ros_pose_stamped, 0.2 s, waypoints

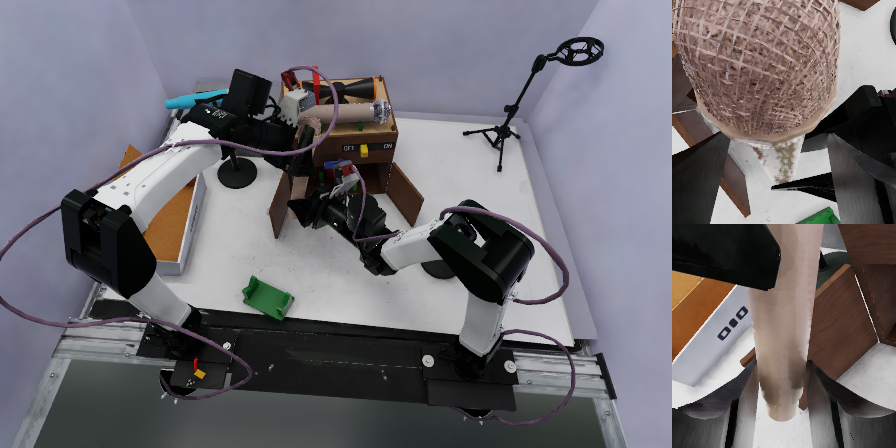R 304 92 157, 64 77 -2, 66 -56 -50, 30. L 349 84 237, 44 -63 -64, -66 -71 25, 65. Camera -188 -13 849, 53 2 -85, 7 -100 2
right_pose: {position: {x: 0.3038, y: 0.0915, z: 0.1574}, orientation: {x: -0.701, y: -0.126, z: -0.536, w: 0.453}}
right_gripper: {position: 0.0296}
left_pose: {position: {x: 0.3494, y: 0.0841, z: 0.2368}, orientation: {x: 0.862, y: -0.281, z: 0.338, w: 0.254}}
left_gripper: {position: 0.0652}

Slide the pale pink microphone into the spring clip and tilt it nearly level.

right_pose: {position: {x: 0.3030, y: 0.0910, z: 0.1601}, orientation: {x: -0.700, y: -0.125, z: -0.537, w: 0.453}}
right_gripper: {position: 0.0000}
left_pose: {position: {x: 0.3585, y: 0.0779, z: 0.2371}, orientation: {x: 0.862, y: -0.283, z: 0.333, w: 0.255}}
left_gripper: {position: 0.0656}
